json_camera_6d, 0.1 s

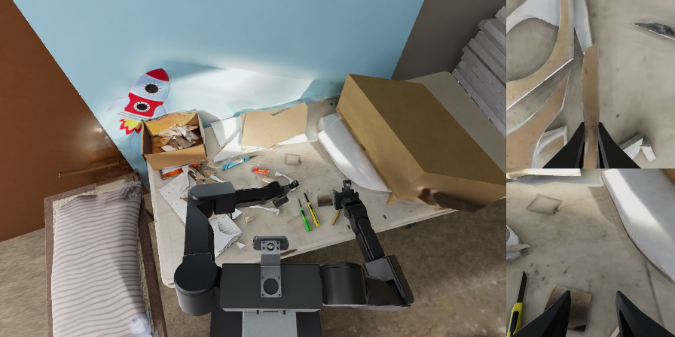R 382 102 1353, -15 -42 89, 98 -19 8, 41. L 117 137 1418, 14 26 96, 46 84 -29, 11. Camera 1355, -2 -48 -88
{"right": {"position": [0.382, 0.102, 1.353], "rotation": [-0.138, -0.886, -0.442, 0.979, -0.191, 0.077], "gripper": 0.041}, "left": {"position": [0.117, 0.137, 1.418], "rotation": [0.875, -0.484, 0.001, 0.463, 0.837, -0.291], "gripper": 0.011}}

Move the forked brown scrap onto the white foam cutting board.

{"right": {"position": [0.382, 0.102, 1.353], "rotation": [-0.139, -0.886, -0.442, 0.978, -0.192, 0.078], "gripper": 0.042}, "left": {"position": [0.114, 0.133, 1.410], "rotation": [0.870, -0.493, 0.003, 0.472, 0.832, -0.293], "gripper": 0.001}}
